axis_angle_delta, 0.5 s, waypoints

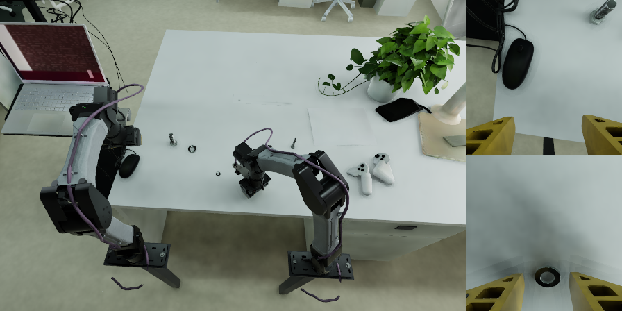R 259 -83 18, 1 0 -100, 66 -75 0, 33. L 314 363 224, 32 6 -94, 17 -99 0, 50. Camera -186 -18 935, 55 2 -83, 5 -100 1

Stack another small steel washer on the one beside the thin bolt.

right position: -0.1 -0.2 -0.9; rotation: -0.68 0.74 0.00 1.4; gripper: 3.4
left position: 0.0 0.0 0.0; gripper: 5.1
